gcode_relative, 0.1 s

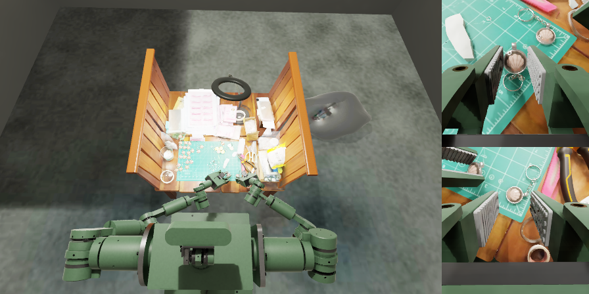R 443 -196 70, 38 19 -90, 44 -90 0, 34. L 466 -116 35, 46 -51 -73, -75 -67 0, 25. Camera 24 -42 1487, 41 -2 -91, 1 -100 2

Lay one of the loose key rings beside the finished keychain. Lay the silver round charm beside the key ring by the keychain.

T1 G91 G1 X-0.2 Y-3.9 Z1.6 A0.0 B0.0 C0.0 S35.1
T2 G91 G1 X-0.8 Y-4.4 Z-1.8 A0.0 B0.0 C0.0 S17.9
